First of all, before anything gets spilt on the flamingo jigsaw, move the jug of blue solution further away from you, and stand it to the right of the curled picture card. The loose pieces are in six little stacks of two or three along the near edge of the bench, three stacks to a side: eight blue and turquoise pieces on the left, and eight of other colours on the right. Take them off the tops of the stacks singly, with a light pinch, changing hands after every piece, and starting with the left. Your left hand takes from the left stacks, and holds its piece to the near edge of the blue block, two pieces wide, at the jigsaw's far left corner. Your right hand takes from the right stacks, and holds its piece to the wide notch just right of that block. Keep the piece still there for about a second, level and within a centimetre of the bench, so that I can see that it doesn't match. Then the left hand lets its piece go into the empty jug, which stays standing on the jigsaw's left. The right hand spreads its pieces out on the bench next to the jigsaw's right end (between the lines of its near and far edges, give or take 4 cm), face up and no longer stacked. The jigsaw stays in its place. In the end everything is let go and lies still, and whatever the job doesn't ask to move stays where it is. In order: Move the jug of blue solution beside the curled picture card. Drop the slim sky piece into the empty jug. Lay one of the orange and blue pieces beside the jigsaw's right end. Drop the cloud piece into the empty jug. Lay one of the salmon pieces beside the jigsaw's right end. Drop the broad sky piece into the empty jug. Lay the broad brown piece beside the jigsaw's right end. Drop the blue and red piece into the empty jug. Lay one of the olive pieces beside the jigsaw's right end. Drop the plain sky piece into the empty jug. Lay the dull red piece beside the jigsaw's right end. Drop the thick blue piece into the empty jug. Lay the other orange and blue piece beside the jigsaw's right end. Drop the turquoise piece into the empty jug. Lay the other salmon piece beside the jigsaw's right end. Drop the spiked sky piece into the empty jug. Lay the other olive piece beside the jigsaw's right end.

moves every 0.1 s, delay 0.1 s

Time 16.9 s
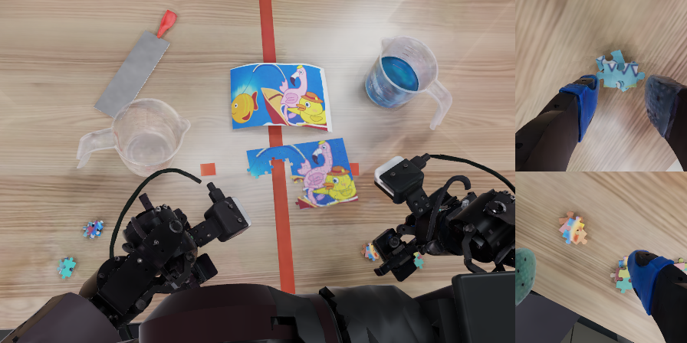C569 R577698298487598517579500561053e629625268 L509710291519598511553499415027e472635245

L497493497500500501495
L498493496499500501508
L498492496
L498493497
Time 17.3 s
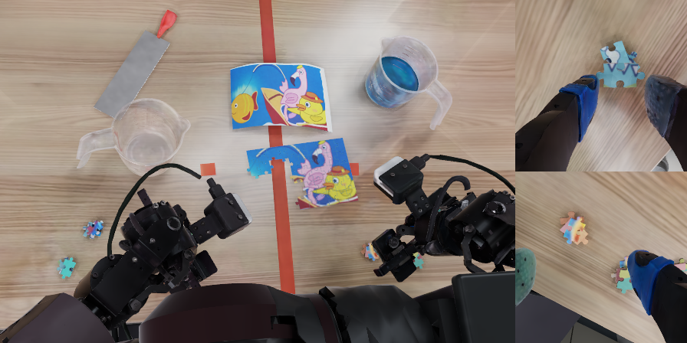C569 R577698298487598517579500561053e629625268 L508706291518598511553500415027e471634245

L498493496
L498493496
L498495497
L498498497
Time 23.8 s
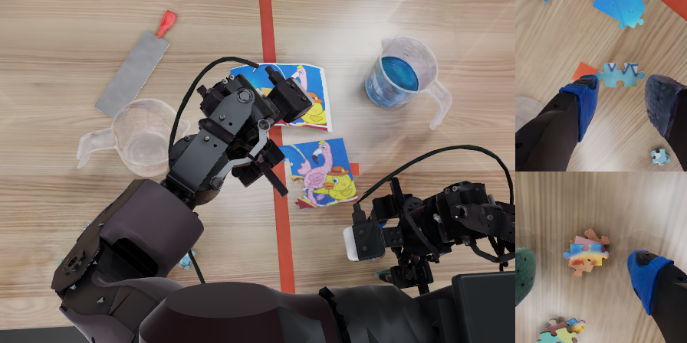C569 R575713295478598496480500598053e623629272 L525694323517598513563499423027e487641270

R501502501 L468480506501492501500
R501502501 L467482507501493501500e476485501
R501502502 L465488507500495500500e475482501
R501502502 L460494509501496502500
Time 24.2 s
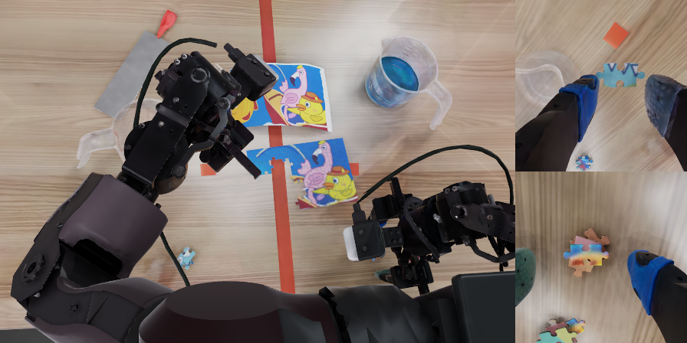C569 R575713295478598496480500598053e623629272 L513686325516598514571498429027e480638269

R501502502 L463498507500496502500
R501502502 L477499504
R501502502 L483504504
R501502502 L485509504e492492501
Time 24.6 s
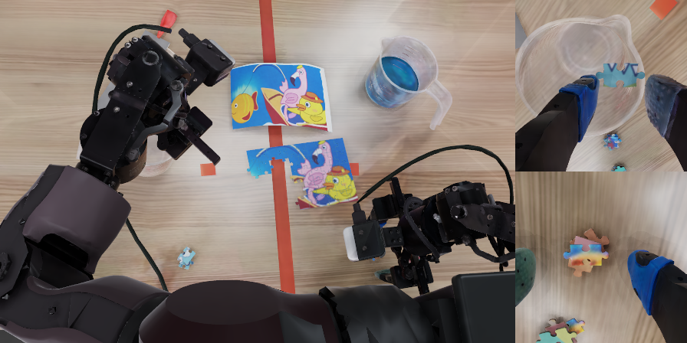C569 R575713295478597496480500598053e623629272 L502686327514598514573500432027e475634269

R501502502 L484510502e492492501
R501502502 L485508501
R501502502 L491505501
R501502502 L496506500
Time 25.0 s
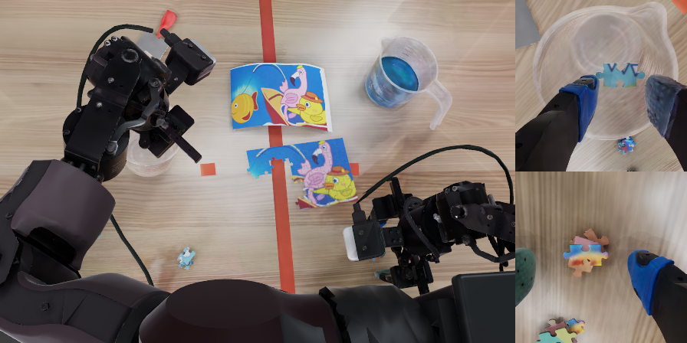C569 R575713295478597496480500598053e623629272 L497689328515598515574499432027e473632270

R501502502 L498507500
R501502502 L499508500
R501502502 L500508499
R501502502 L501509499
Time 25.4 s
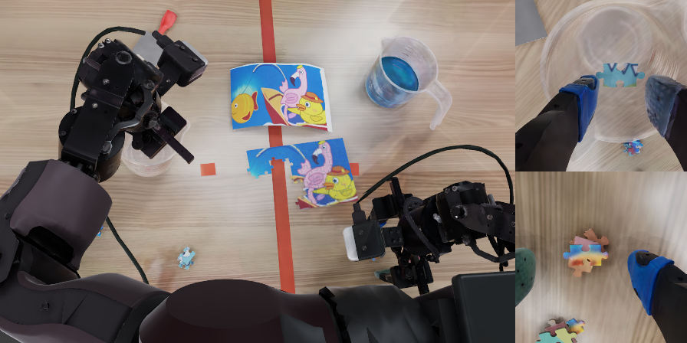C569 R575713295478597496480500598053e623629272 L495691329514598515574500433027e473632270

R501502502 L502509498e499498502
R501502502 L502506498e498497501
R501502502
R501502502 L498499501
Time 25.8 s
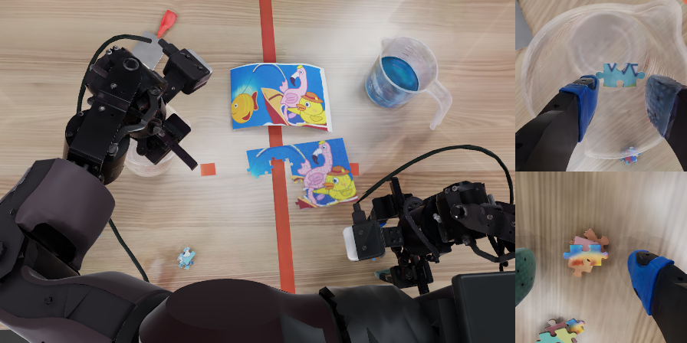C569 R575713295478597496480500598053e623629272 L496694328514598514573499432027e473632270

R501502502
R501502502
R501502502
R501502502
R501502502
R501502502
R501502502
R501502502
R501502502
R501502502
R501499502501500499495 L500500500500500500514
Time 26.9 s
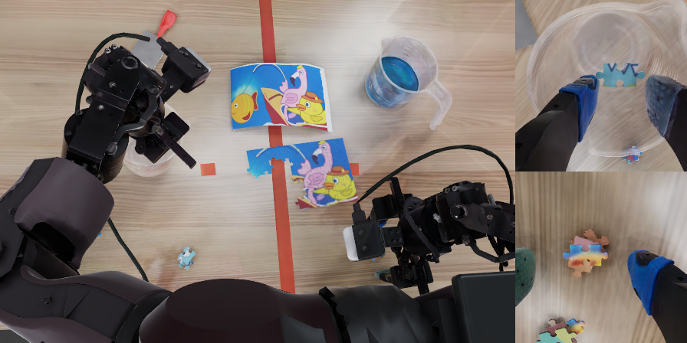C569 R575713295478597496480500598053e623629272 L496694328514598514573499432027e473631270

R502495502500500499495 L500500500500500500509
R501495502500500500495 L501488498
R501497501500500500495 L501475496
R502499500500500500495 L506478484501499500500
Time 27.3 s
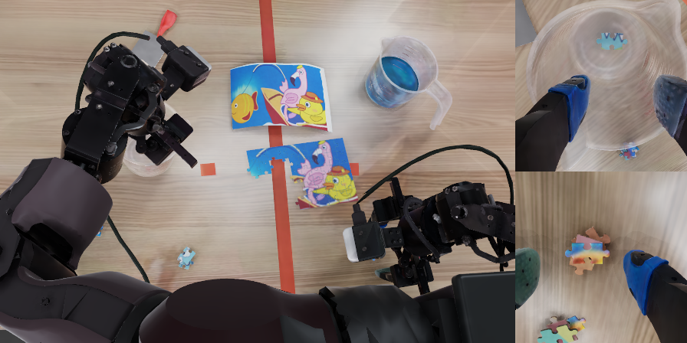C569 R575713294479598496480500598048e623629272 L496693328514598514574499432037e472631270

R501499500500500500495 L510487473
R502499500500501500495 L510497469499500500500
L510505467498499500495
L511507466499498500495
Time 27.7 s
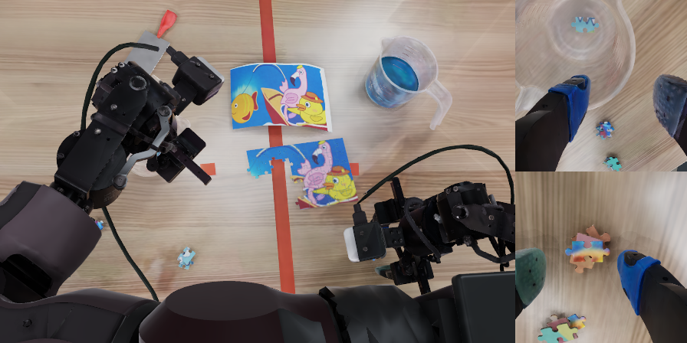C569 R576712294479598496480500598041e623629272 L500685320514598516575500434035e468629263

L513509463499499500495
L512516465499499500500
L511523467498498500500
L511526468497498500500
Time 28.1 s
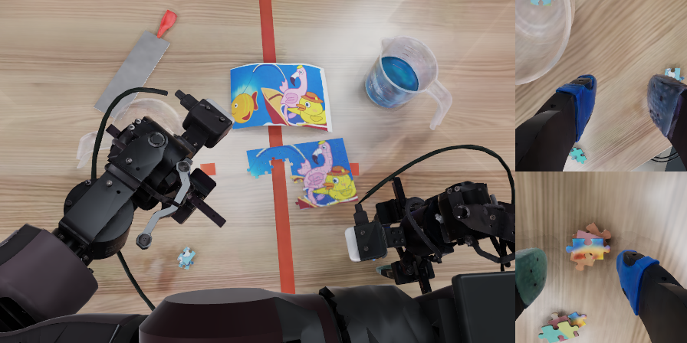C569 R576712294479598496480500598040e624629272 L503689308513598518578501438030e466629255

L511523472
L510519477499500499500
L509516481
L507514484499499500500
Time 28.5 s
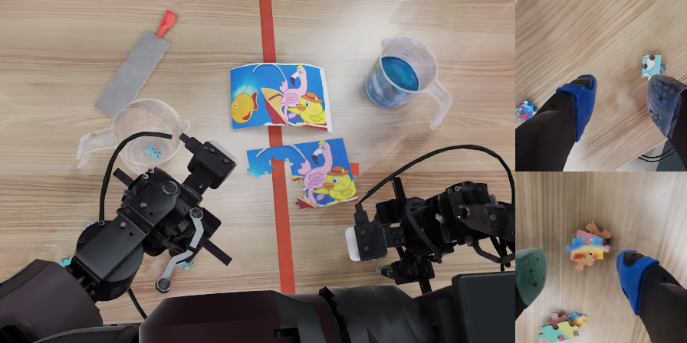C569 R576712295479598496480500598040e624629272 L506697299512598517580501439030e467630251

L505509489
L505507490
L504507492
L504508491
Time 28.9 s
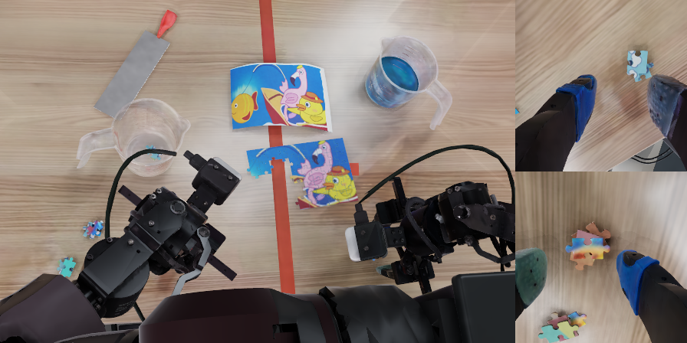C569 R576712295479598496480500598040e624629272 L507700296512598517580501440030e467631249

L504507492499499499500
L503507492
L504507492
L503505493
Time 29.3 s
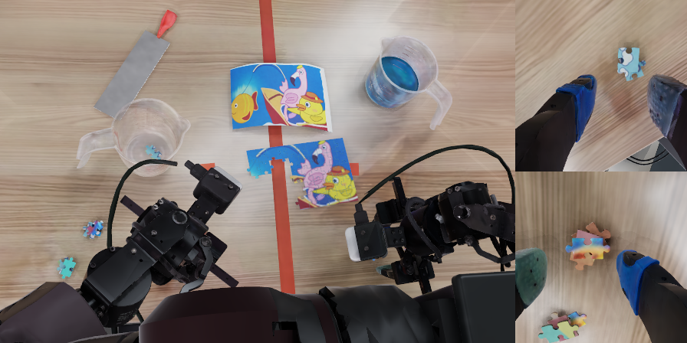C569 R576712295479598496480500598040e624629272 L508703293512598517581500441030e468631248

L503503495
L502502498
L502501498
L502501498
L502501498
L501501499
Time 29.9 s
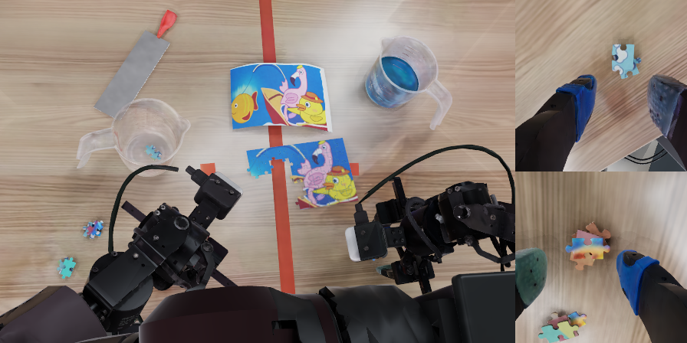C569 R576712295479598496480500598040e624629272 L508703292512598517581500441030e468631247

hold
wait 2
R500500500500500500495
R500500500500500500495
R500501500500500500495
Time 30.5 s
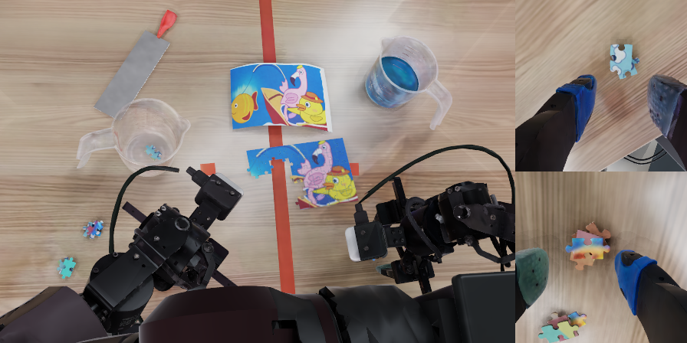C569 R576712295479598496480500598038e624629272 L509704292512598517581500441030e468631247

R500500500500500500495
R500500500500500500495
R500500500500499500495
R500500500500499500495
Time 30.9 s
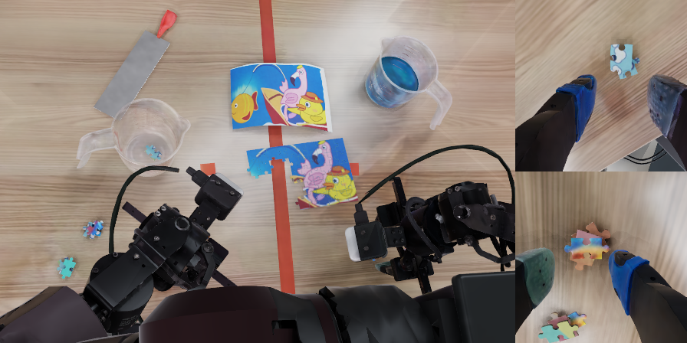C569 R576712295479598496480500598030e624629272 L509704292512598516581500441030e468631247

R500500500500500500495
R500500500500500500495
R500501500500500500495
hold
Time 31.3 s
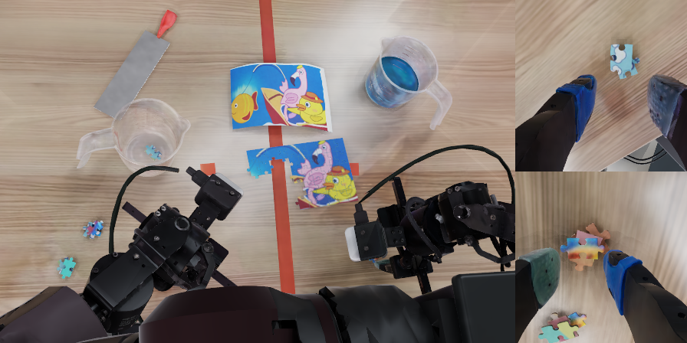C569 R576712295479598496480500598025e624629272 L509704292512598516581500441030e468631247

hold
hold
R500500500500500500508
hold
R501493500
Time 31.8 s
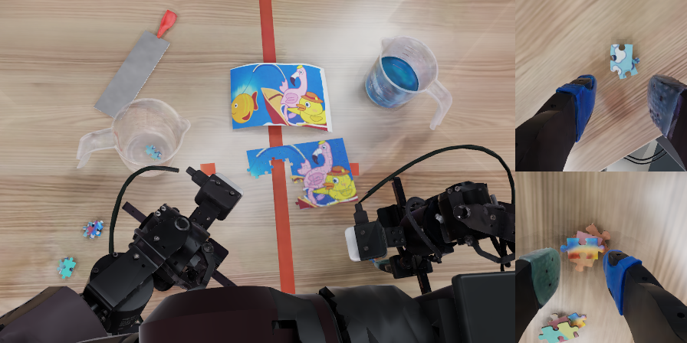C569 R576712295479598496480500598025e624629272 L509704292512598516581500441030e468631247

R502487500
R505479502
R507475503
R506483504
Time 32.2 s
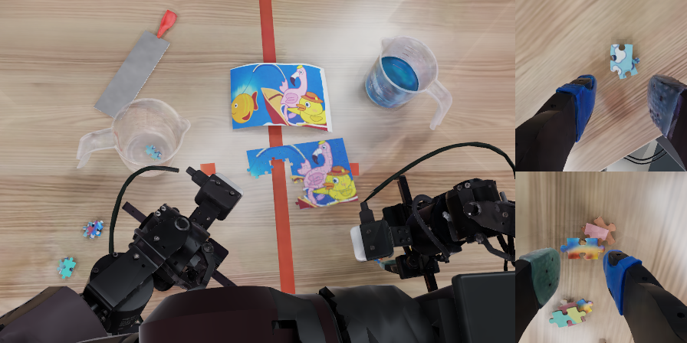C569 R577707294479598495480501598025e626627272 L509704292512598516581500441030e468631247

R504493503
R502499501
hold
hold
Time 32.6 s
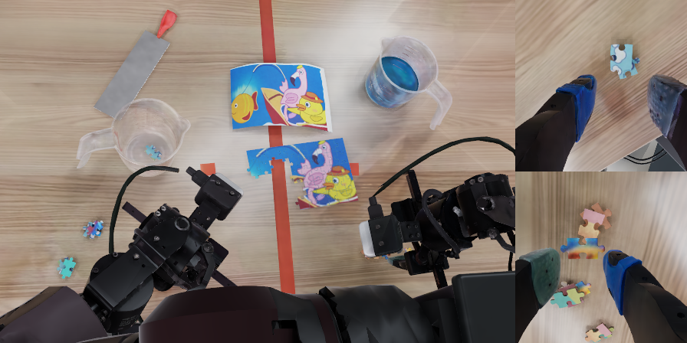C569 R578704294479598496480500598025e627625272 L509704292512598516581500441030e469632247

R493500508500503500500 L501507500
R485501514500506500500 L502515500
R475501522501509501500 L503517499
R470502526501510501500 L502516500
R478501518501506501500 L501509501
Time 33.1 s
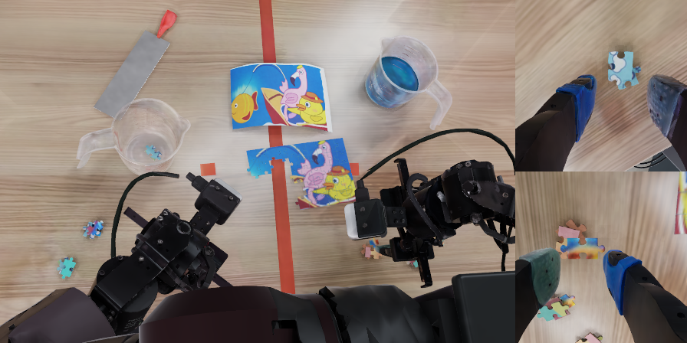C569 R573705300480598497489501599025e623628274 L509709292512598516581499442030e470634247

R477500518501507501500 L500506500
R475502522500510500500 L501505501
R471501525501510501500 L500505501
R469501525501509502500 L501502501
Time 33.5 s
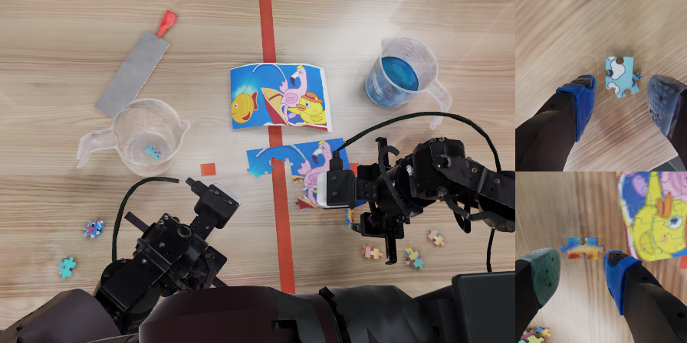C569 R565706307480598500501501600025e615633278 L509712291512598516581499442030e472635247

R469502526500510501500 L500500502
R470501525501510501500 L500499502
R470500523501508502500 L500499502
R474500520500507501500e473500515 L500499502
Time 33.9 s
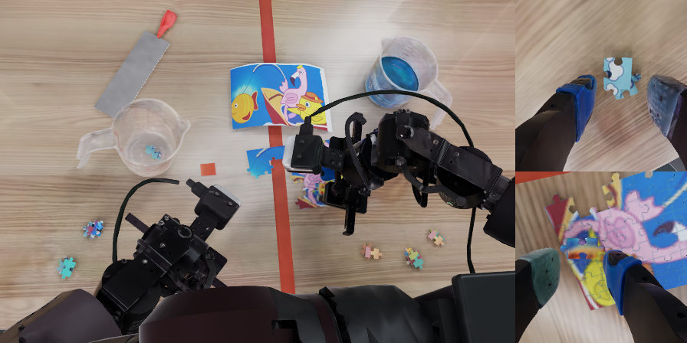C569 R555707317480598503514500599025e605636283 L509713291512598516581499442030e472635247

R478500518500506500500 L500499502
R485499512 L500500502
R489502508
R491506507
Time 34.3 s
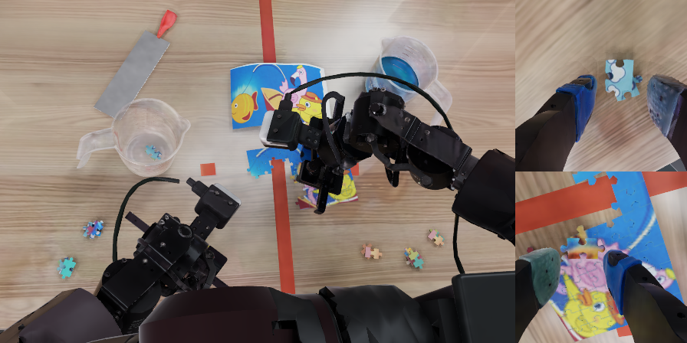C569 R548707323479598504521500598025e597636287 L509712291512598516581499441030e472635247

R491507506
R492505505
R494504504
R496505503
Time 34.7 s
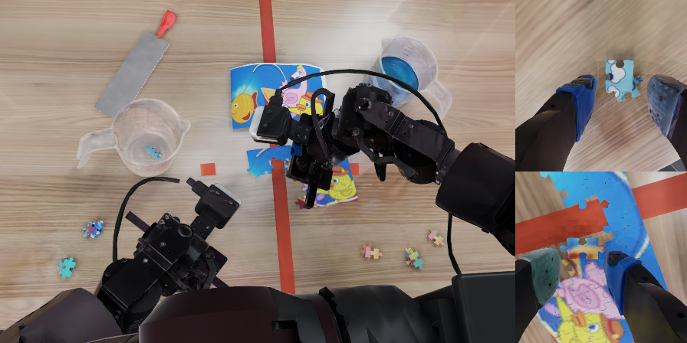C569 R545709325479598504522501598025e592636289 L509712291512598516581499441030e472635248

R496506502
R497507502
R497505501
R499502501
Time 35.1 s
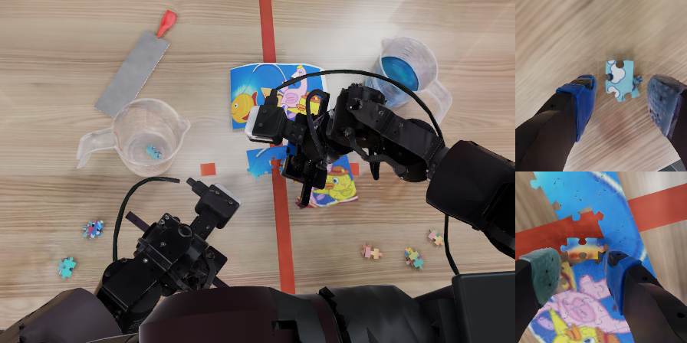C569 R544712326479598504522501598025e589636289 L509713292512598516581499441030e472635248

hold
hold
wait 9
R505492500500504500500
R510484501500508500500
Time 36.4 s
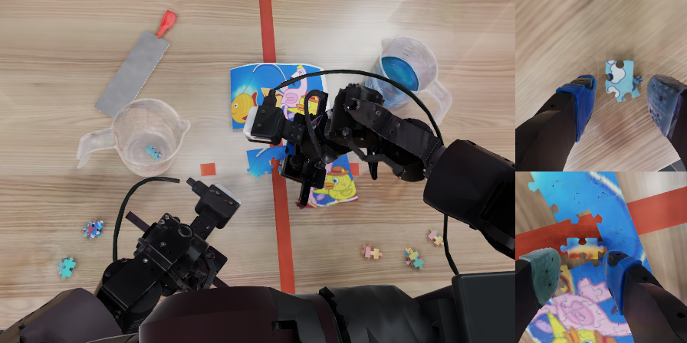C569 R544712326480598504522500598025e590636289 L509713292512598516581499441030e472635248

R521486503500513501500
R533492503500517500500
R542499502499519499500
R543502502499519500500
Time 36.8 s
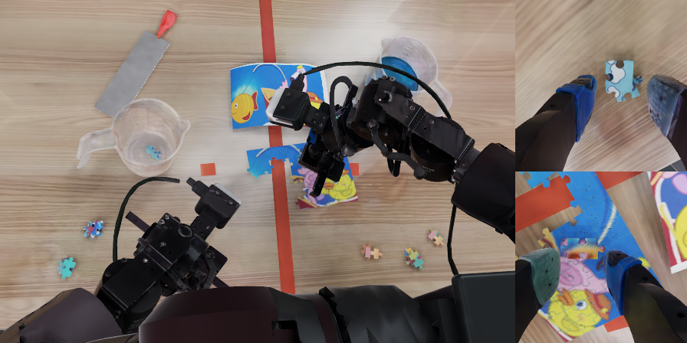C569 R552706329480597510539499592025e598636287 L509713292512598516581499441030e472635248

R543503502499519499500
R541502502499519499500
R527501500499512499500
R523503499499509499500 L500499500
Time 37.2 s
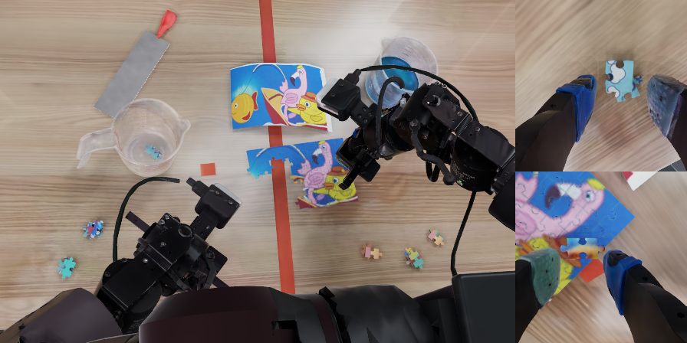C569 R567706330483598514560499580025e606635283 L509713292512598516581499441030e472635248

R521503500500508501500
R522504501500508500500
R517503500499506499500
R510505499499503500500
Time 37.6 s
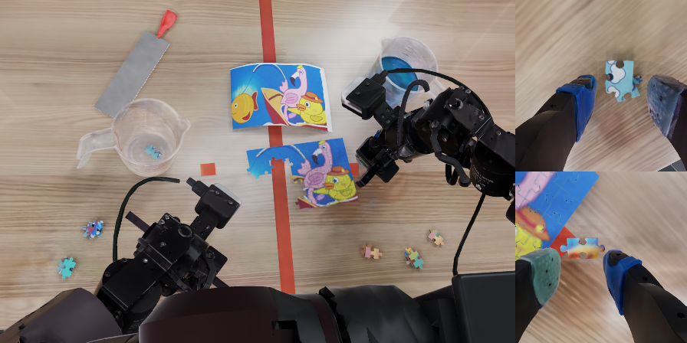C569 R574707331485598515567499575025e610635281 L509713292512598516581499441030e472635248

R508508499
R509509498
R508508498
R506507499
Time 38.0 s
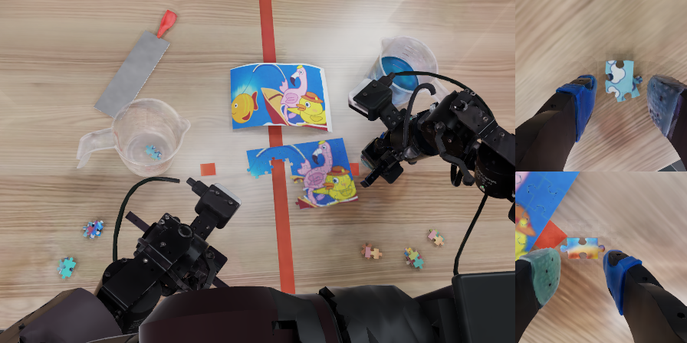C569 R576709331484597515568500573025e610635281 L509713292512598516581499441030e472635248

R504507499
R503507499
R501507498
R501504498
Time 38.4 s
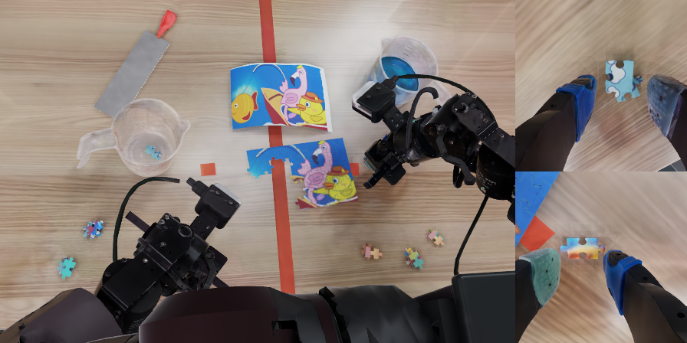C569 R578711331484597515569500573025e610635281 L509713292512598516581499441030e472635248

R500502498
hold
hold
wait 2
R500501499500500500514 L500499500
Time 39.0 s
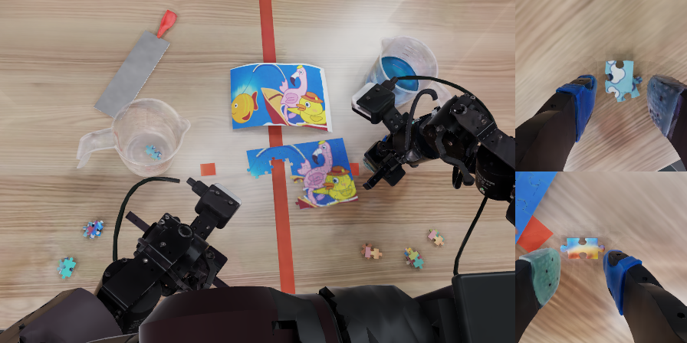C569 R578712331484598515569500573025e609635281 L509713292512598516581499441030e472635248

R500501499500500500508
R500491498500502500500
R500481497500504500500
R500480491500510501500
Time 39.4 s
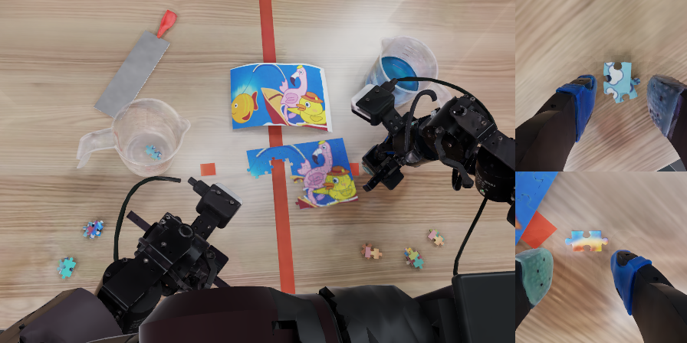C569 R578712330485598515569499572033e610635281 L510712292513598516581499441030e472635248

R502484485501517500500
R502493476500518500500
R501498472499518501500
R502500471498518500500
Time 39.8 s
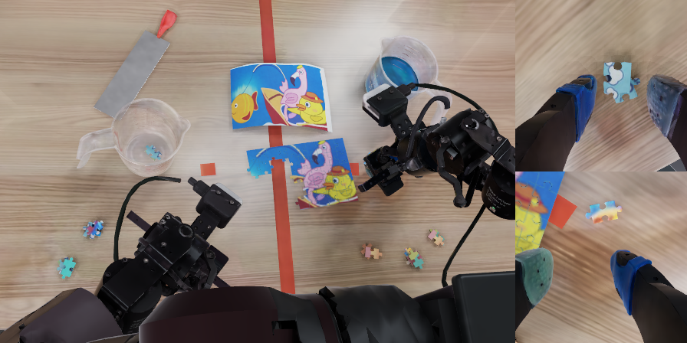C569 R577705325489597520584499555033e615635274 L510712292513598516581499441030e472635248

R501500471498518500500
R499499472499518501500
R500499471499518501500
R500500471499518500500
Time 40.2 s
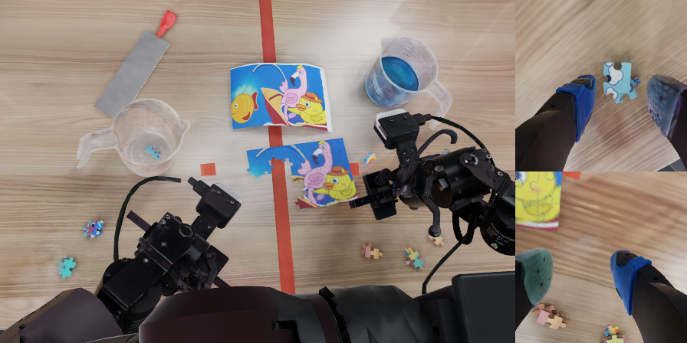C569 R577705314494597521595500530033e616637267 L510712292513598516581499441030e472635248

R500500472499518500500
R499500483499511501500e493508476
R498499485500509501500e490509474
R497499482500512501500
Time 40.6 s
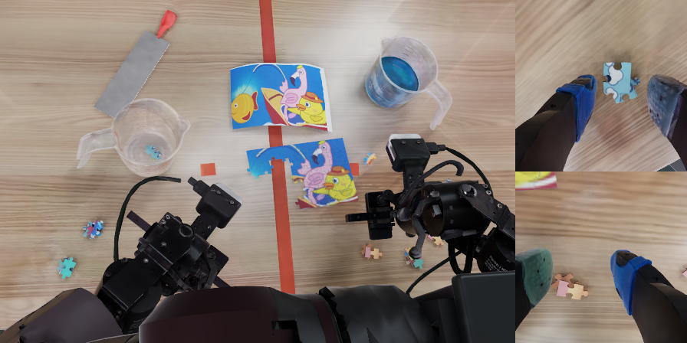C569 R578704307499597523599499510033e616639259 L510712292513598516581499441030e472635248

R496501479498511502500
R497500487499507501500
R500499493500506500500e489505482
R498499491499507501500
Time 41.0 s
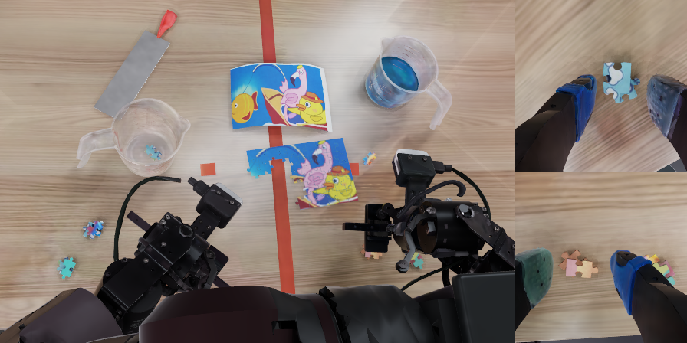C569 R578704302501597522600499498033e613641251 L510712292513598516581499441030e472635248

R497500489499507502500
R498499490499507501500
R499499491500507501500
R498499491500507501500
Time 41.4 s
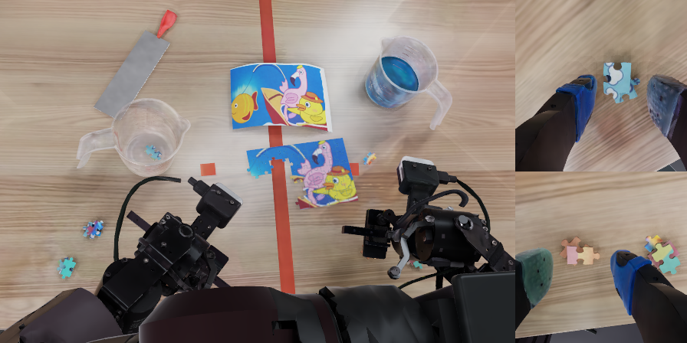C569 R577704298503598522599499490033e609642246 L510712292513598516581499441030e472635248

R499500494499504501500
R498500497
Re494501495
Re494501495
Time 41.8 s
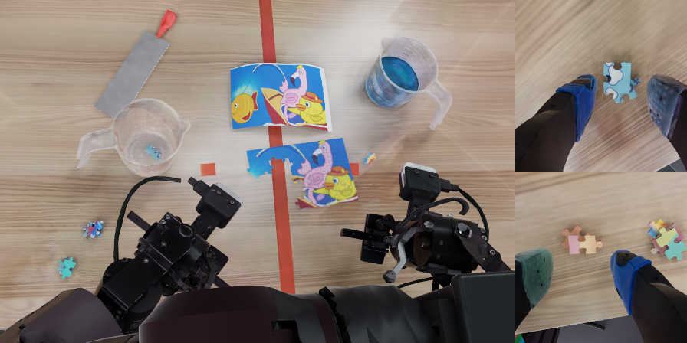C569 R577704297503598522599500486033e606643242 L510712292513598516581499441030e472635248

hold
hold
hold
L500500500500500500495
L500500500500500500495
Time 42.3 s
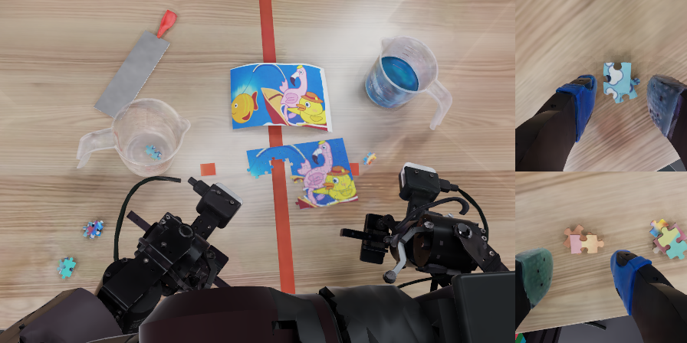C569 R577704297503598521599500486033e605643241 L510712292513598516581499441029e472635248

L500500500500500500495
L500500500500500500495
L500500500500500500495
L500500500500500500495
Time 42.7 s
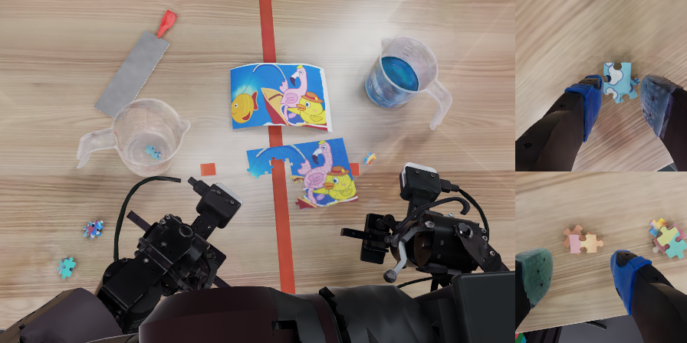C569 R577704296503598521599500485033e605643241 L510712292513598516581499441021e472635248

L500500500500500500495
L500500500500500500495
L500500500500500500495
hold
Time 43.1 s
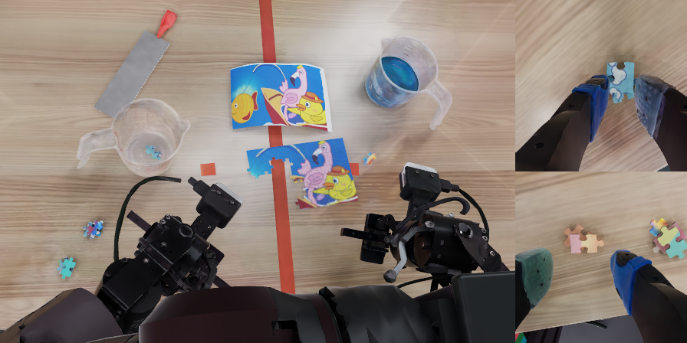C569 R577704296503598521599501485033e605643241 L510712292513598516581499441015e472635248

hold
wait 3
L499493499
L498487498
L496480497500500500495
